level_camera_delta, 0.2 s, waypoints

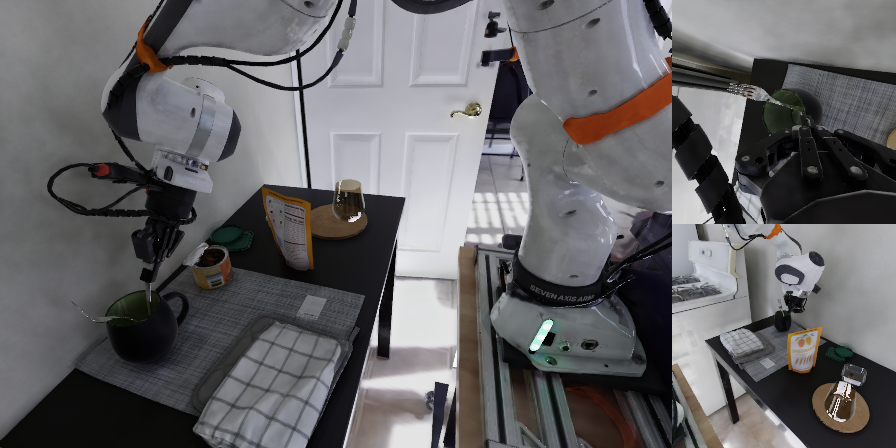R -351 395 476, -33 82 -47, 3 51 86, 3. Camera 534, -2 54 84, 100 4 0

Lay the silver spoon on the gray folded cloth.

R497500498501499503497
